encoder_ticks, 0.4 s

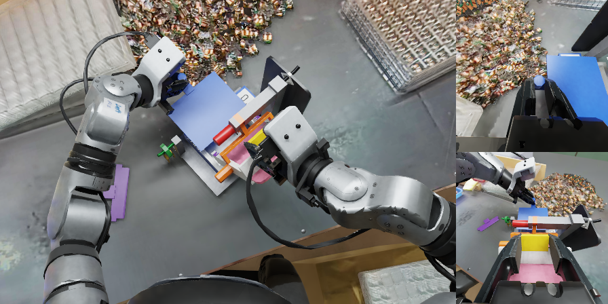R joints -50 -67 33 -38 96 42 -27, 288 -43 191, 61 58 -54, 69 -72 1, 40. L joints -60 33 -22 27 -8 46 -43, 429 94 99, 54 -51 -67, -73 -68 -6, 16. Camera 107 3 718, 28 0 -96, 2 -100 0
1475,1282,2424,1611,3140,2523,1742,40,1367,2421,1801,2360,1958,2567,1561,16

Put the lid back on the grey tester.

1475,1282,2424,1611,3140,2523,1742,0,1410,2402,1807,2315,1954,2582,1597,0
